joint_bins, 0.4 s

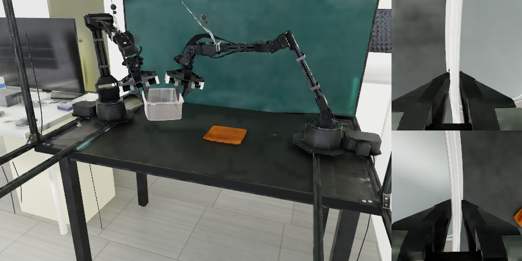R joints 3 31 -27 -2 70 62, -20 104 153, 3 27 -96, 52 -83 -22, 4. L joints -36 -15 34 17 77 -163, -100 226 155, 27 -9 -96, 51 -83 22, 6. Camera -1180 -363 522, 87 30 -38, 33 -95 0

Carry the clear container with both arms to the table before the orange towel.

114 101 172 128 112 130 0 172 130 126 132 113 184 0
